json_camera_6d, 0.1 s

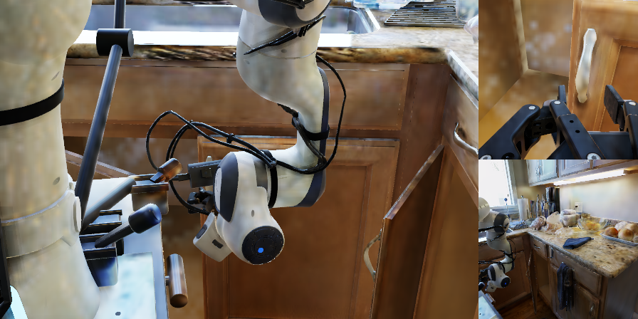R -57 66 1223, -26 -21 94, 96 -12 24, 44. Camera 323, 0 -88 -47
{"arm": {"position": [-0.057, 0.066, 1.223], "rotation": [-0.066, -0.971, -0.231, 0.962, -0.123, 0.244], "gripper": 0.044}}

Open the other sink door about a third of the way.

{"arm": {"position": [-0.053, 0.068, 1.225], "rotation": [-0.059, -0.971, -0.233, 0.966, -0.115, 0.231], "gripper": 0.043}}
